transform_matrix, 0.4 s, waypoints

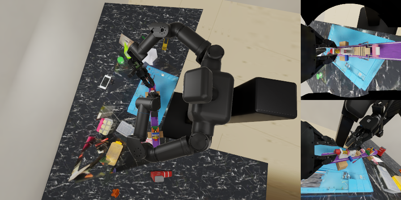R 313 -121 105, -68 54 -49, 67 18 -72, 36. L 280 -48 127, 10 -37 -92, 96 27 -1, 28. Camera 245 211 1259, 4 -19 -98, -98 -21 0
right matrix: 0.300 0.666 -0.683 0.313 0.821 0.184 0.541 -0.121 0.486 -0.723 -0.491 0.105; gripper: 0.036
left matrix: -0.255 0.962 0.095 0.280 0.887 0.272 -0.374 -0.048 -0.385 -0.011 -0.923 0.127; gripper: 0.028

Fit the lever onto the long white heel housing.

right matrix: 0.133 0.815 -0.563 0.309 0.959 0.038 0.282 -0.244 0.251 -0.578 -0.777 0.148
left matrix: -0.254 0.962 0.098 0.280 0.887 0.272 -0.373 -0.048 -0.386 -0.008 -0.923 0.127
